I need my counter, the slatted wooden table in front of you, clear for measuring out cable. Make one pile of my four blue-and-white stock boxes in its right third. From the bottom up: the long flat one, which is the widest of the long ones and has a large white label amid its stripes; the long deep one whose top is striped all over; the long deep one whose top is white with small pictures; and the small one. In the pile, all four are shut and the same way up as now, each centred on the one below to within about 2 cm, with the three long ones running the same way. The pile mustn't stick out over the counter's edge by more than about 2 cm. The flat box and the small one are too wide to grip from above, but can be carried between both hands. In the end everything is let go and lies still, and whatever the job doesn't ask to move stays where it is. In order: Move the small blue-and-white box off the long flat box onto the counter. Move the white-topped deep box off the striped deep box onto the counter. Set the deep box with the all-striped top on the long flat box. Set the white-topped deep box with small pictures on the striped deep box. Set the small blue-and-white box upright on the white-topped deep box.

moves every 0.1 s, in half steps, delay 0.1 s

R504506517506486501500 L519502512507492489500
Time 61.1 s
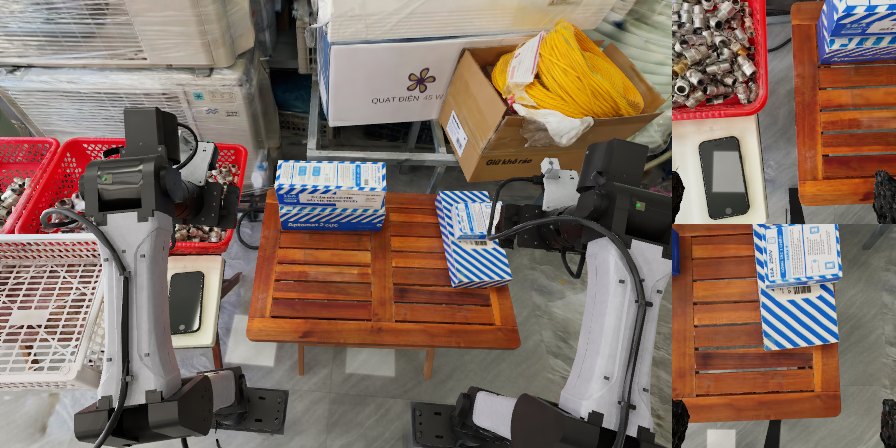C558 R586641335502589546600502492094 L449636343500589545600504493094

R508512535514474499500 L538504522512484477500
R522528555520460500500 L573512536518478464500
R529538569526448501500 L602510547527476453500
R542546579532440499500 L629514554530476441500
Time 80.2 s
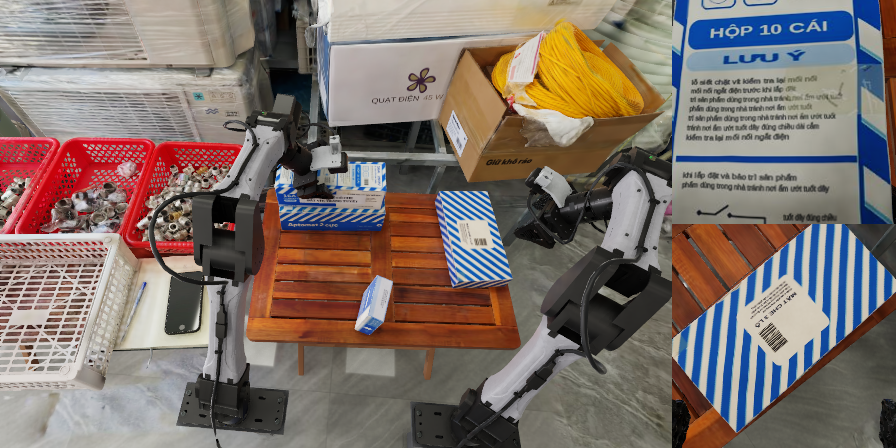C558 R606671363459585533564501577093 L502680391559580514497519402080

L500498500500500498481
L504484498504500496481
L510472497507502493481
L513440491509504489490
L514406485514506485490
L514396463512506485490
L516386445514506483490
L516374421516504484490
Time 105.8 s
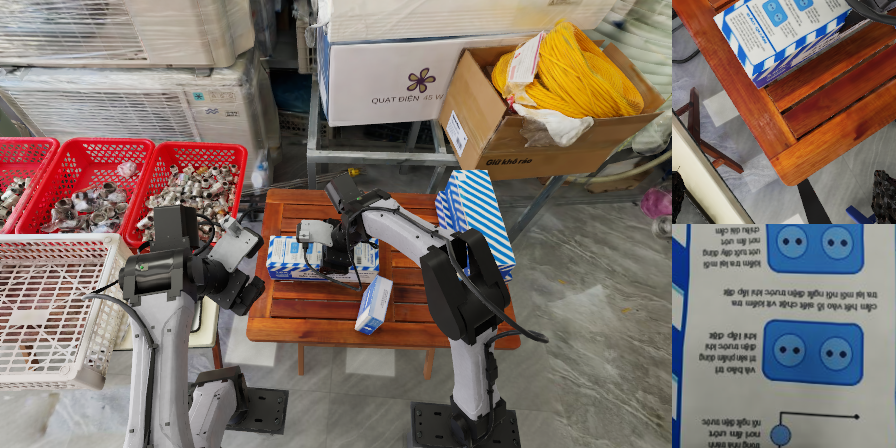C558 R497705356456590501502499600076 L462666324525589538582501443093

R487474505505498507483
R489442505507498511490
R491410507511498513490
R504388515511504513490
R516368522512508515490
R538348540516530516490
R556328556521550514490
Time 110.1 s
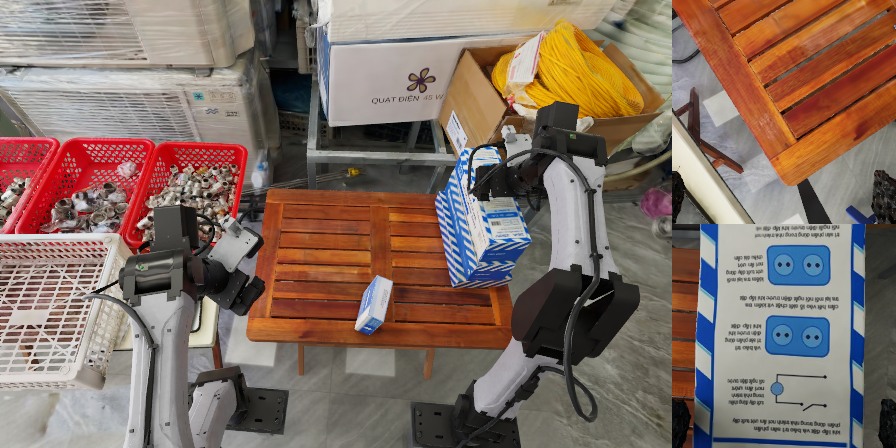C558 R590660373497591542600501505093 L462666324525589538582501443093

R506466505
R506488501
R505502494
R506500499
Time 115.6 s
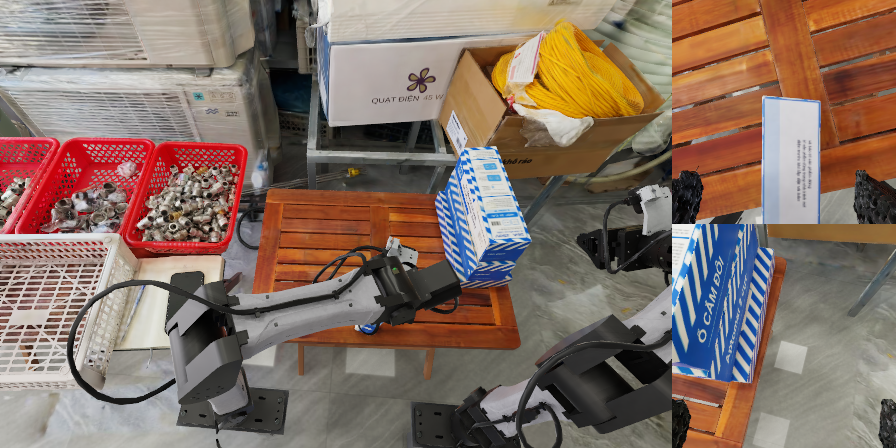C558 R626648339487574566598502518093 L528679324500590544595514472076

L496556498
L500554498
L502550500
L504536502
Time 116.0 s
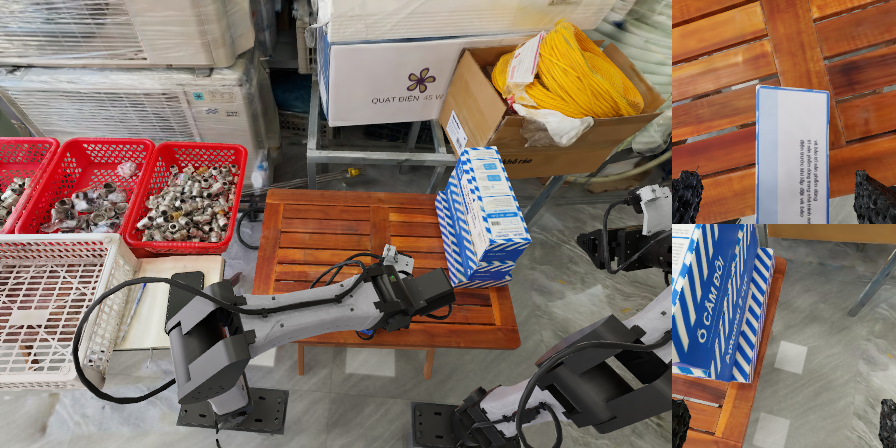C558 R626648339487574566598502518093 L527685323499590544595515472076

L502526500
L500518500
L498516500
L494516497
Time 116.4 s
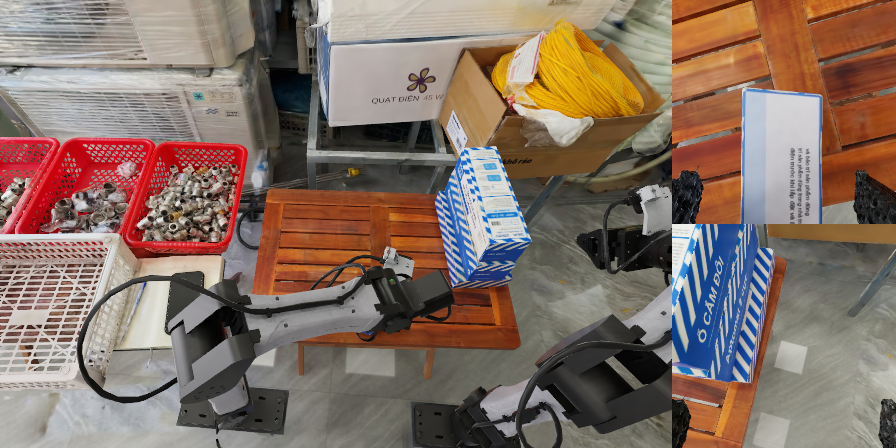C558 R626648339487574566598502518093 L528687324501589545595513472076

L494516497497500506500
L494516497497500506500
L494510497
L496504498
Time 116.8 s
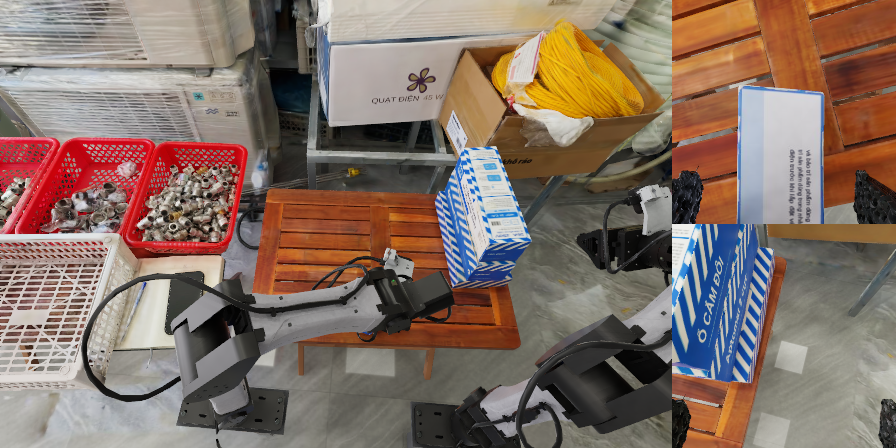C558 R626648339487574566598502518093 L528689323499590544595515472076

hold
hold
hold
L498500500500500500460
L498500500500500500460
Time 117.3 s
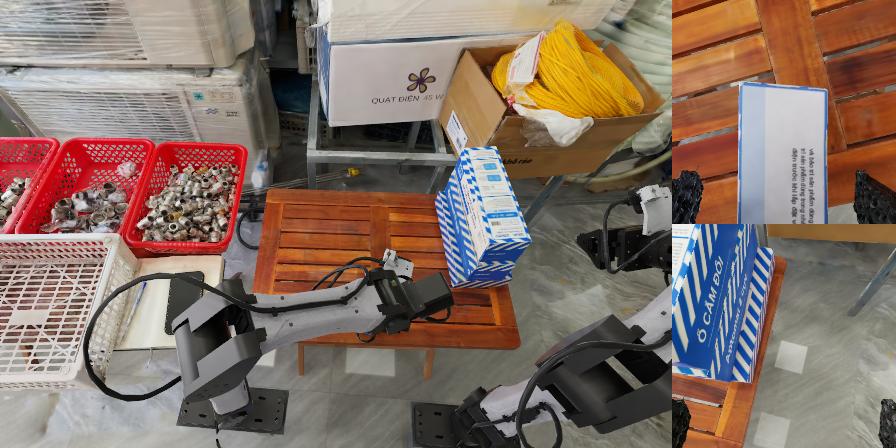C558 R626648339487574565598502518093 L527689323499590544595515472066

L498502500500500500469
L498502502500500500489
L498500500500500500493
L498500500500500500493
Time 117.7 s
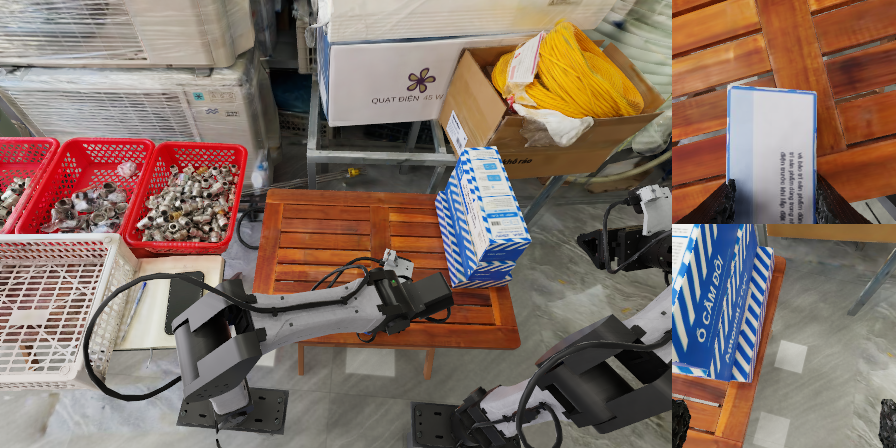C558 R626648339487575565598502518093 L528689323499590544595515472033

L506464503503500494493
L513428505505500488490
L525406509500502466490
L541386514498502443504
L550360523495504417500
L558336536495504399490
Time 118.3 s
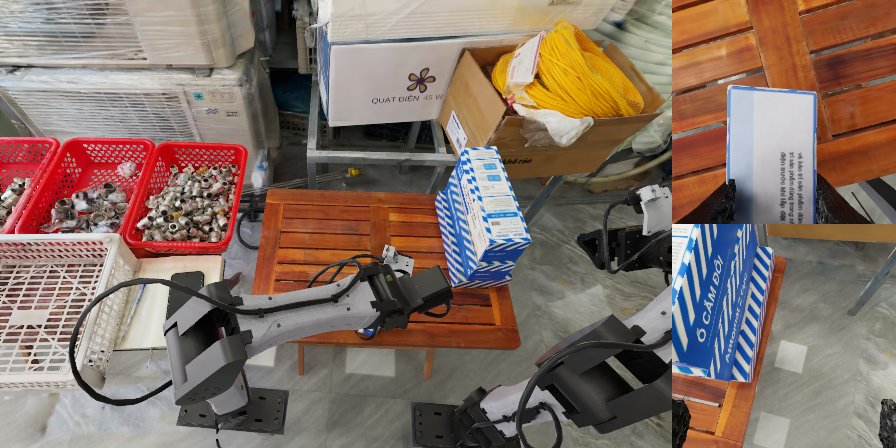C558 R626649339487575565598502518093 L529683322507591540596505471033

L565314551496506387490
L572298556497508381504
L578282565499510377500
L579260569501510373490
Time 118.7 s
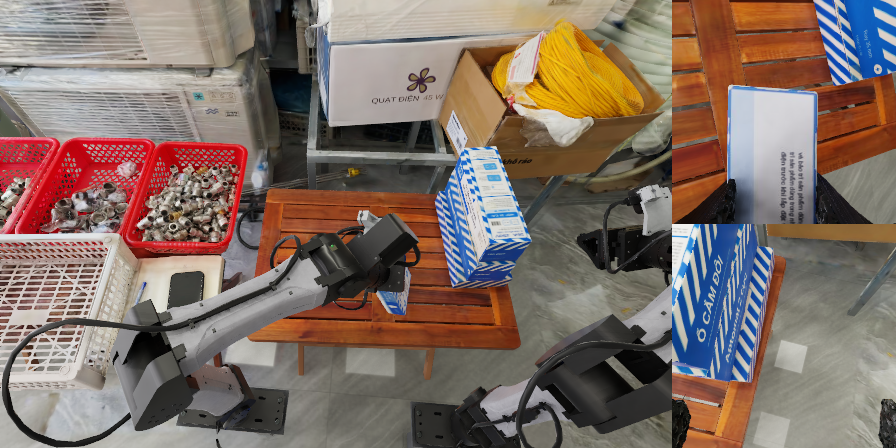C558 R626649339487575565598502518093 L531665331543583535590462478033

L586256582503508374490
L591248592507508374504
L598248599515510375500
L598256603519510377490
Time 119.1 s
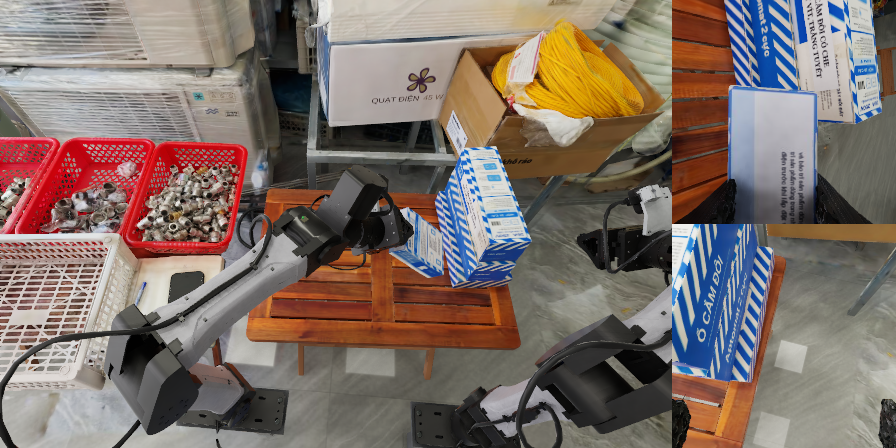C558 R626649339487575565598502518093 L538648345573560533566426490033

L598278597523510382490
L597282593526508384504
L602308581528508388500
L601330571530508393490
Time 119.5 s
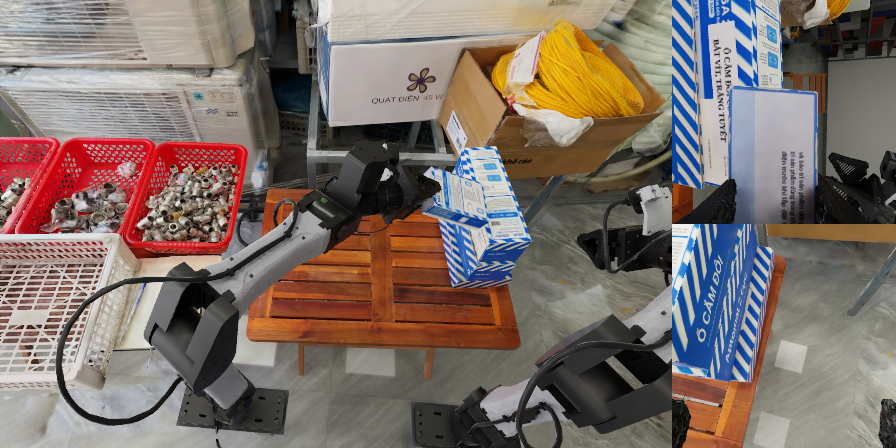C558 R626649339487575565598502518093 L554641365589527536529404500033

L593360556530508403490
L585380547529506413504
L570386526532506429500
L551382513533504439490
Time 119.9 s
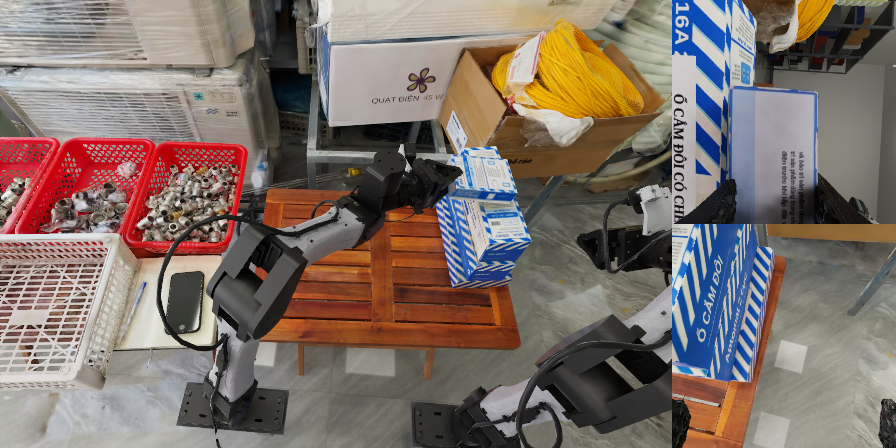C558 R626649339487575565598502518093 L566650376592510537508401506033

L532372499538504450490
L523378494537502458504
L519386492536504464500
L521396490534504465500
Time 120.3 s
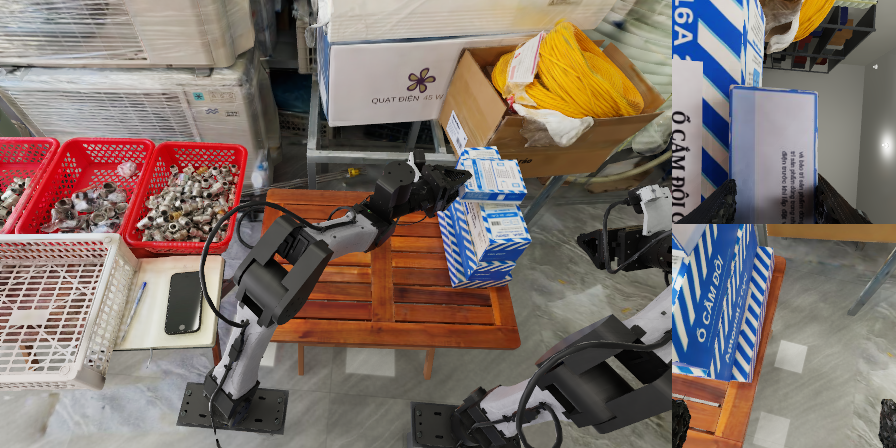C558 R626649339487575565598502518093 L572654378593502537500400505033

L517442490522506478490
L515490490511506491490
L511486489509506493504
L511484489509506493500
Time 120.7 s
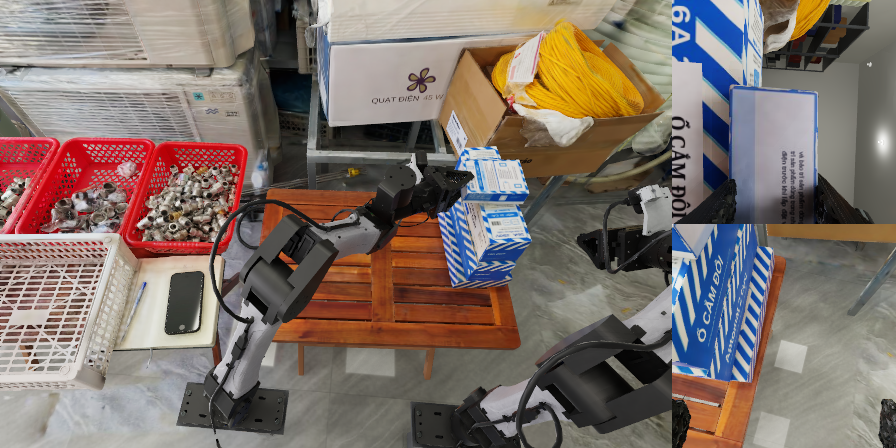C558 R626649339487575565598502518093 L573655378593500537499400504033

L511482489511506493490
L511482489509506493490
L511482489509506493504
L511482489509506493500
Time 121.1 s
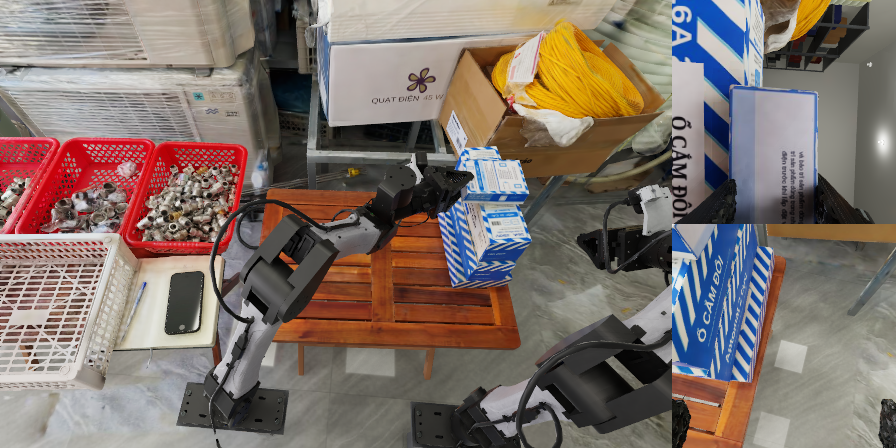C558 R626649339487575565598502518093 L573655378593500537498400504033

L511482489509506493490
L509482489509506493490
L507480491507506495504
L507480491507504495500
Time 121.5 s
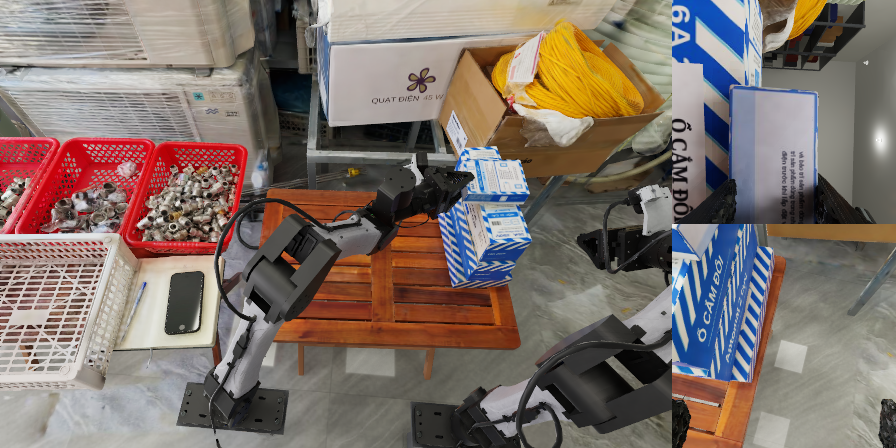C558 R626649339487575565598502518093 L574655378593498537497400502033

L505480490504504496490
L505480492504504496490
L503482494504504496504
L500482498
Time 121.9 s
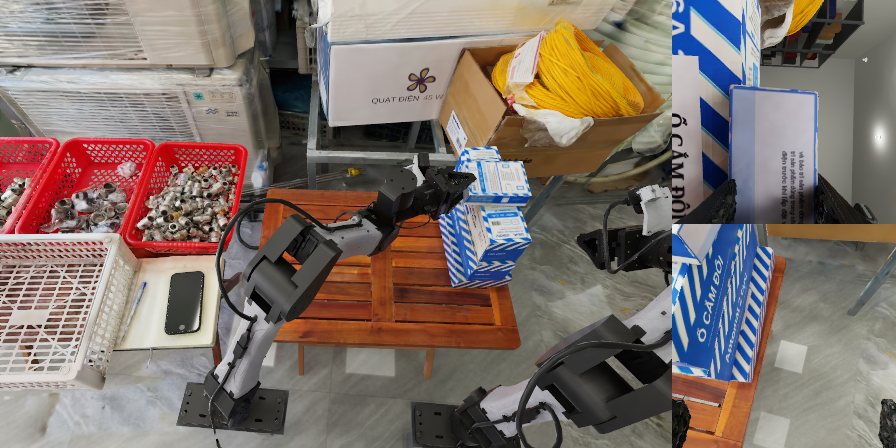C558 R626649339487575565598502518093 L575655377594498535497400501033

L498482502504500496490
L498484504
L497484506504498496504
L497484506
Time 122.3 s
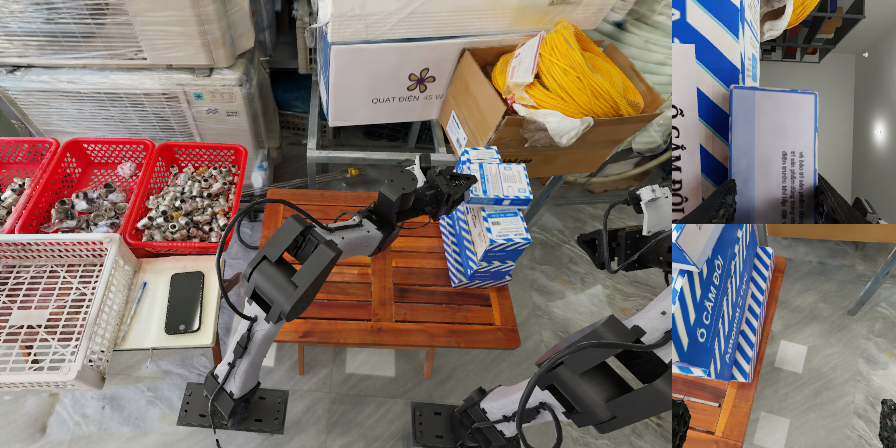C558 R626649339487575565598502518093 L575655376594498534497400501033

L497484506502498496490
L497484506
L497484506502496496504
L495486506
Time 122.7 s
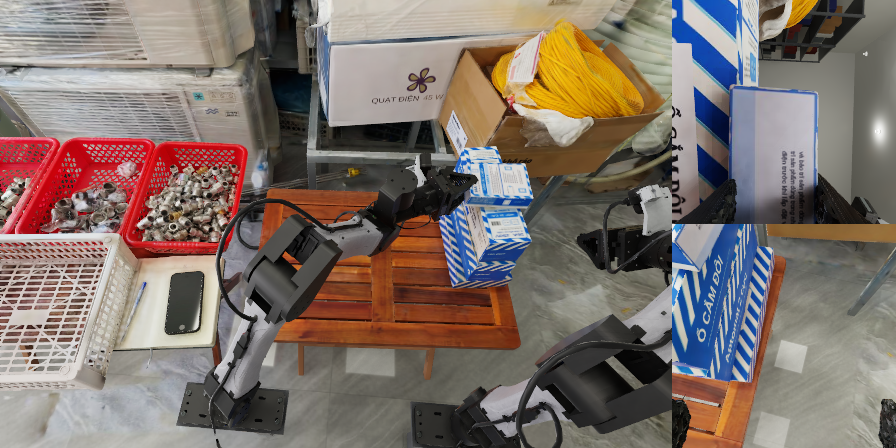C558 R626649339487575565598502518093 L575655376594497533497400501033

L495488506
L496488504502498498490
L496490504
L498490504502498498504
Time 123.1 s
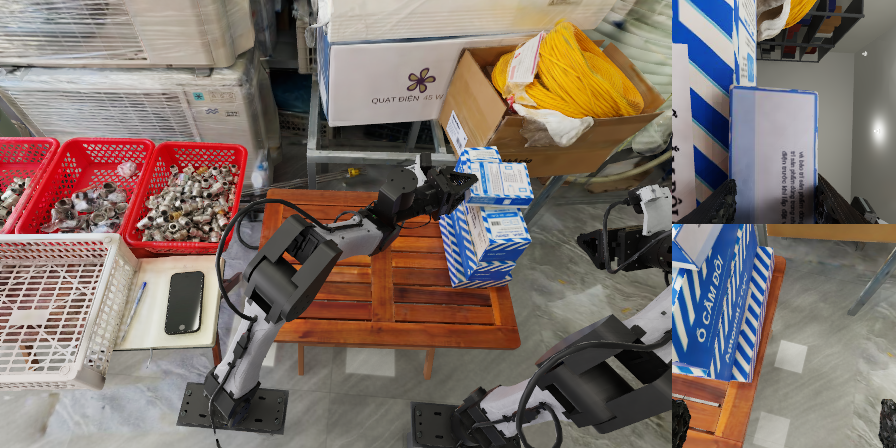C558 R626649339487575565598502518093 L575654376594497533497400501033

L498490504
L498490504
L498492502502498498490
L496494502
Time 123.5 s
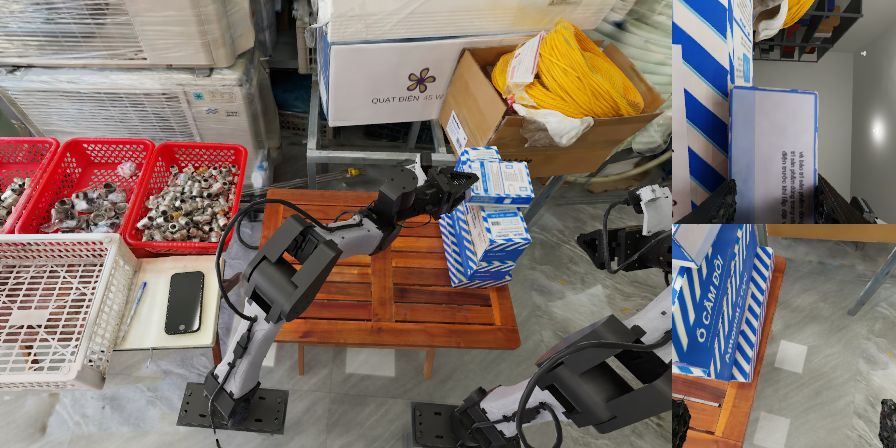C558 R626649339487575565598502518093 L575654376594497533496400501033

L496496502500498498504
L498496502
hold
L498500502500500500490
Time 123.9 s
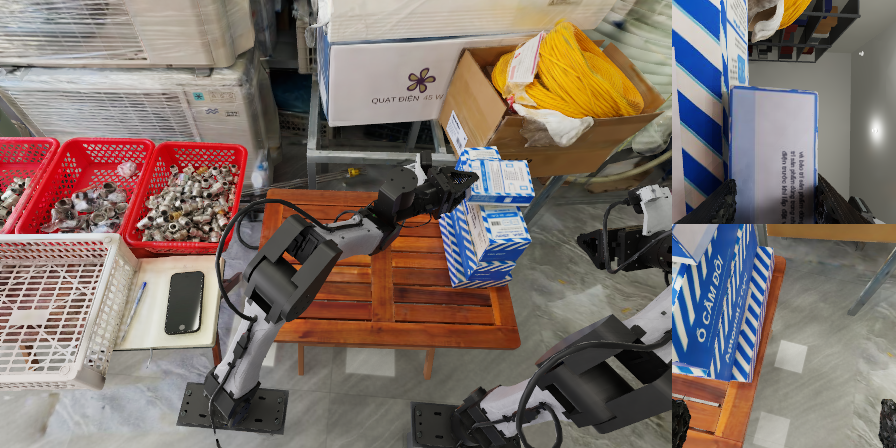C558 R626649339487575565598502518093 L575653377594496534495400500033

hold
L498500500500500500504
L496500500500500500540
L496502498500500500540
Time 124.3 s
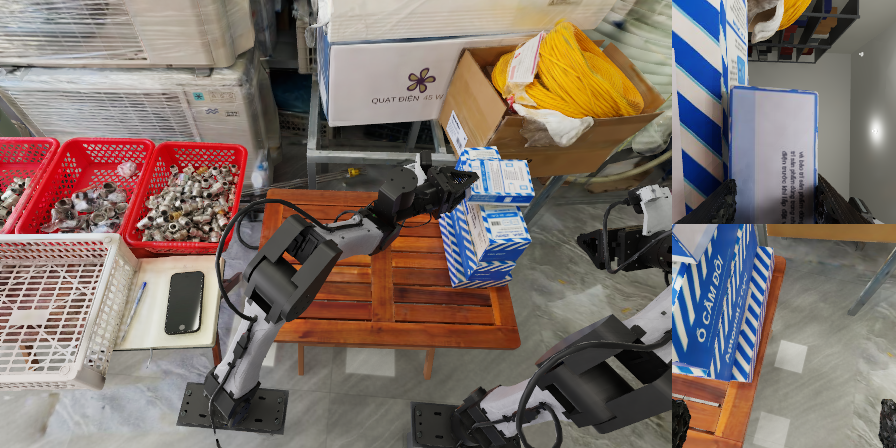C558 R626649339487575565598502518093 L575652377594494534494400499047

L492508497498500504532
L492520495493500507508
L479524490491500507500
L467530484491502509500
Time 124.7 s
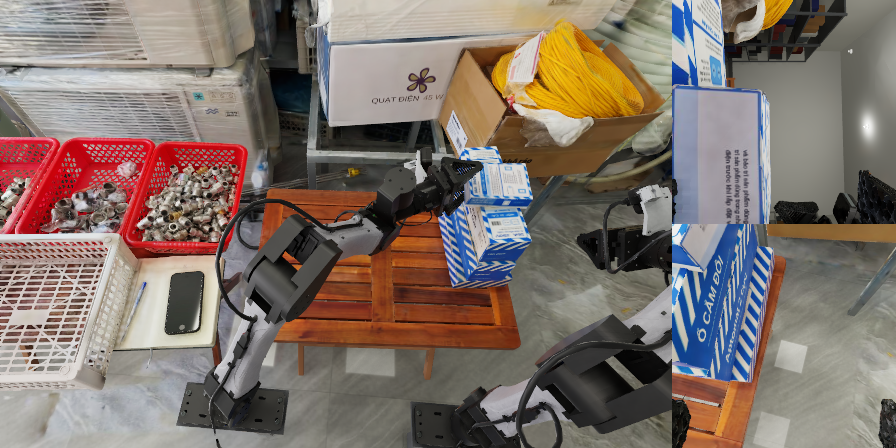C558 R626649339487575565598502518093 L575650376594491534492400496079

L443532472491502509500
L421534467489502509500
L405534466489500509500
L406534462491502509500
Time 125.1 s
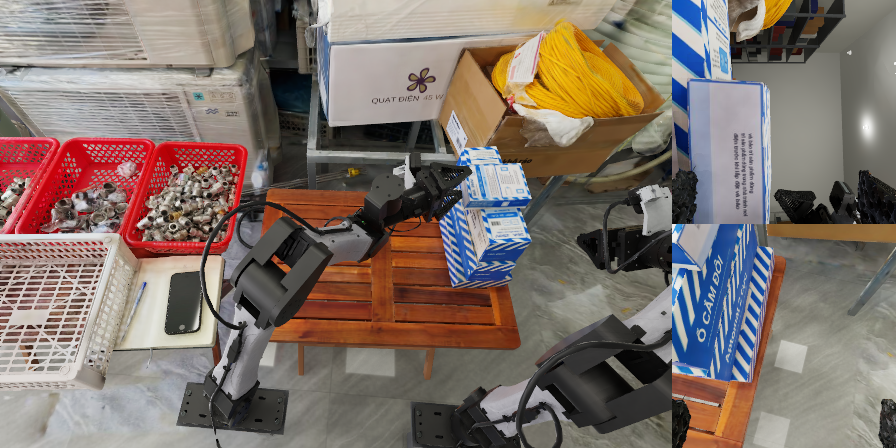C558 R626649339487575565598502518093 L567650373593490535491400495079

L427538464489504509500
L453550469487508513500
L478562478482508514500
L490568483480508516500
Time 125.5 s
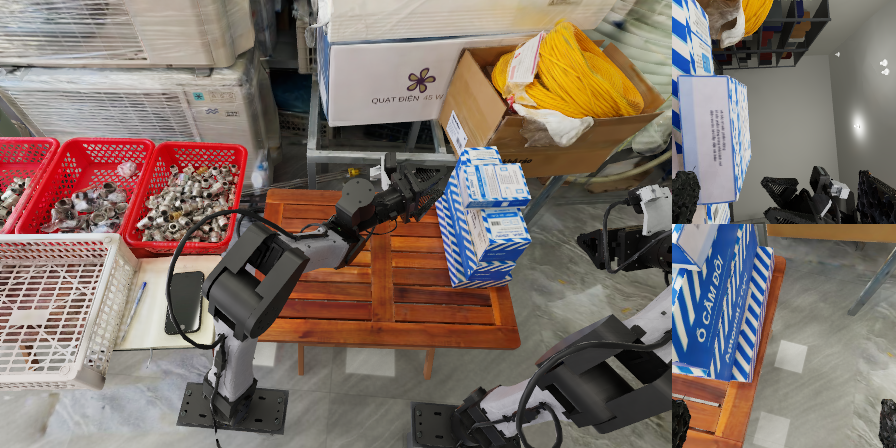C558 R626649339487575565598502518093 L556646370592486536488401491079

L495570487478506516500
L495568489478506516500
L495568489478506516500
L495570489478506518500
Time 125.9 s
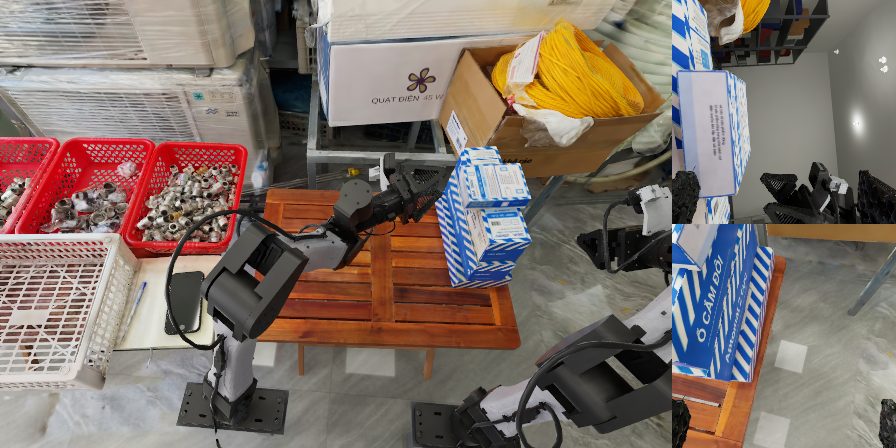C558 R626649339487575565598502518093 L555646369593486535488401491079

L497562494480504516500
L498548498483502512500
L500534500487502511500
L502526500489500509500
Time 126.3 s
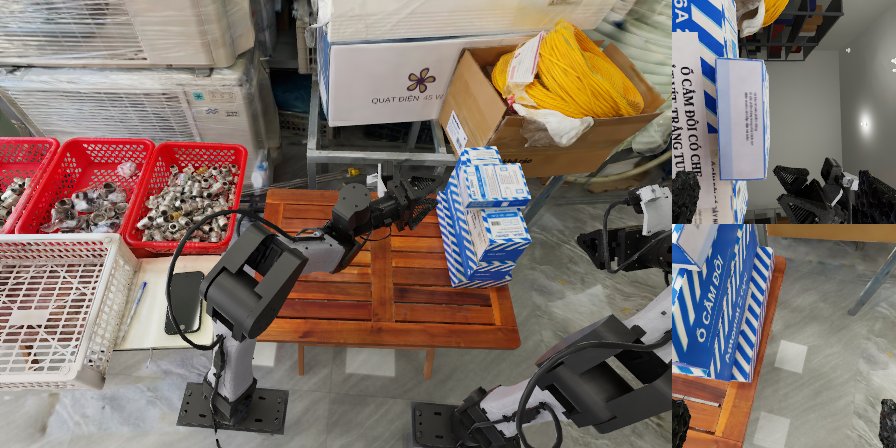C558 R626649339487575565598502518093 L554651368594491534492400496079

L502518502493500505500
L502512502
L500506502
L500504502
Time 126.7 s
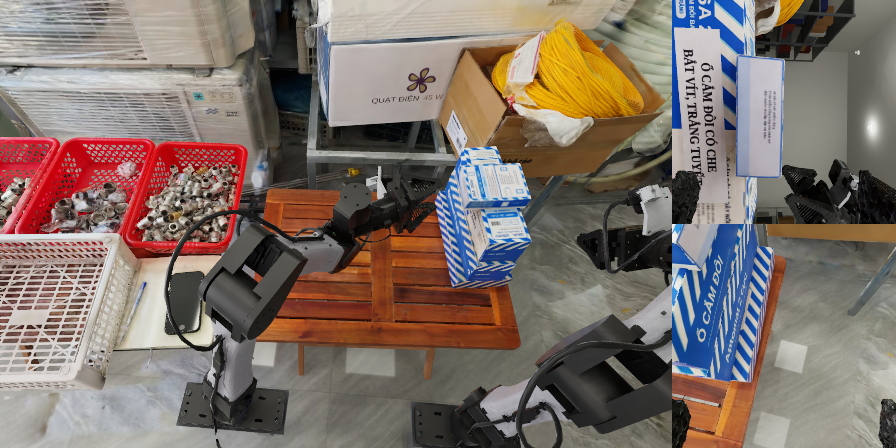C558 R626649339487575565598502518093 L555654368594495534495400500079

hold
hold
hold
hold
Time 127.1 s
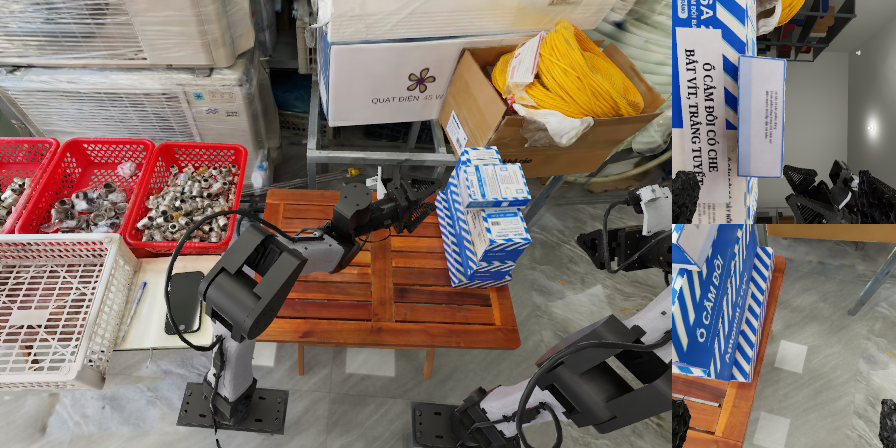C558 R626649339487575565598502518093 L555654368594495534495400500079

hold
hold
hold
hold
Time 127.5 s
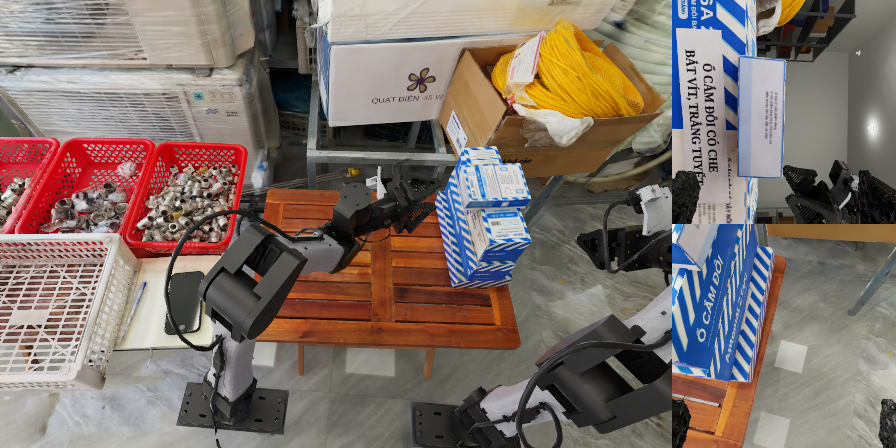C558 R626649339487575565598502518093 L554654368594495534495400500079

hold
hold
hold
hold
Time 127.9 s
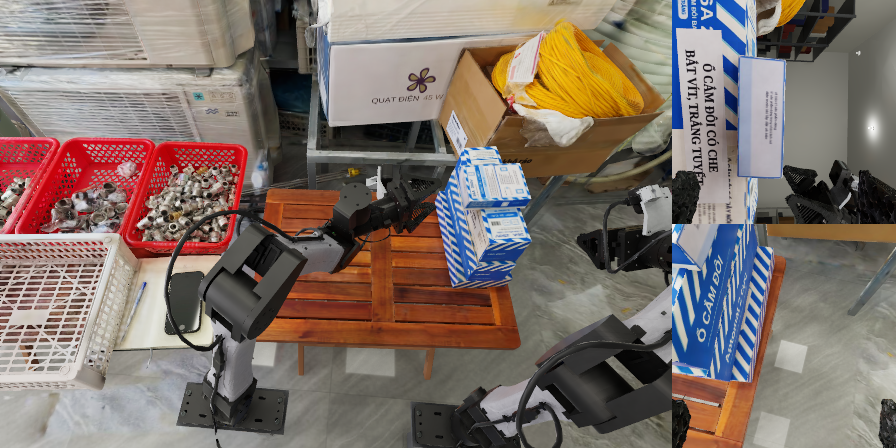C558 R626649339487575565598502518093 L554654368594495534495400500079

done
